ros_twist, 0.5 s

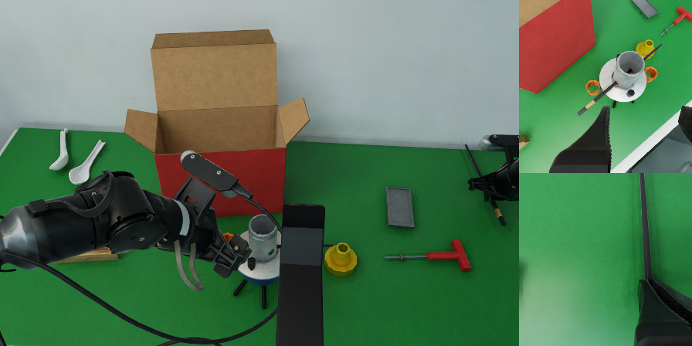R 487 -431 35, 46 2 -89, 5 -100 1, 6. L 217 82 209, 48 -38 -79, -62 -78 0, 75. Camera -196 11 752, 71 3 -70, 5 -100 0

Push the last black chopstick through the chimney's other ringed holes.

right_twist: {linear: {x: -0.048, y: 0.037, z: 0.059}, angular: {x: 0.04, y: 0.05, z: -0.04}}
right_gripper: {position: 0.000}
left_twist: {linear: {x: 0.000, y: 0.000, z: 0.000}, angular: {x: 0.00, y: 0.00, z: 0.00}}
left_gripper: {position: 0.075}
